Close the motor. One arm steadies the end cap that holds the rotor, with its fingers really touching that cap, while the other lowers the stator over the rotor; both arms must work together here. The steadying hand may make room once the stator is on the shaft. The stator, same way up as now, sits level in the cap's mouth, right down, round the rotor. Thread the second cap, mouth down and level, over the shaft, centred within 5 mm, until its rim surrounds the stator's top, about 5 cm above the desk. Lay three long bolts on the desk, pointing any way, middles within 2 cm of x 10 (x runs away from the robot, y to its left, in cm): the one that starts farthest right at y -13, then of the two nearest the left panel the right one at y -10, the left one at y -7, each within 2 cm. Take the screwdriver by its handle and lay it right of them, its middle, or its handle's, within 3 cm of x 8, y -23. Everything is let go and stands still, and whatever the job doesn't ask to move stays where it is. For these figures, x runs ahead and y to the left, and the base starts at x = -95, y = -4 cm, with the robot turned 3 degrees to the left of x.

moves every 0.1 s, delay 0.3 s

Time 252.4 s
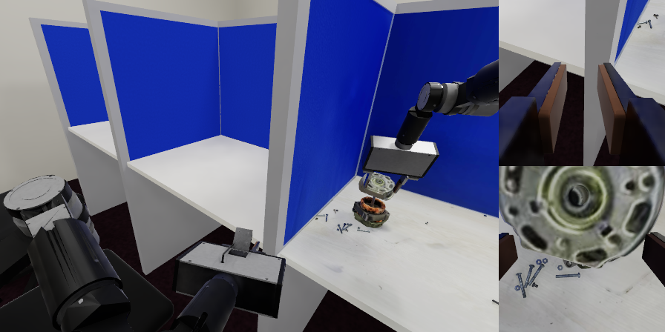C525 R597586398510593536595501470073e581489292 L503585340523540589597501475017e421555327 E500524

R501500501494500502490e514505512
R501499501494500502490e515505512
R500499501494500503490
R500499502494500503490
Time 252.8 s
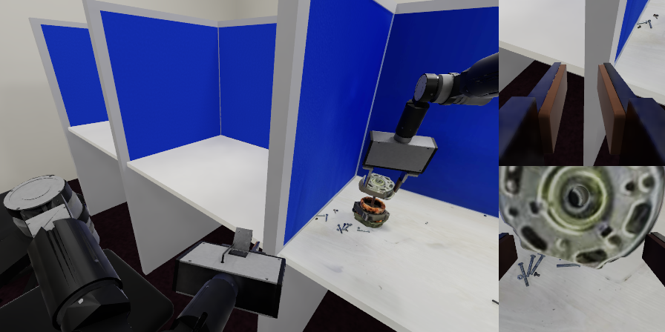C525 R597585399508596527595501469073e585492297 L503585340523540589597501475017e421555327 E500524

R501499501494500502490
R501500501495500502490
R501500501495500502490
R501500501494500502490
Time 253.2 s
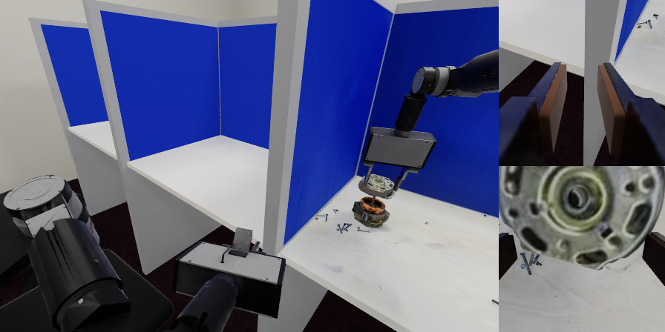C525 R597584399504598518595502470073e589495303 L503585340523540589597501475017e421555327 E500524

R501501501496500501490
R501503501498500500490
R500503500
R500503500499501501490
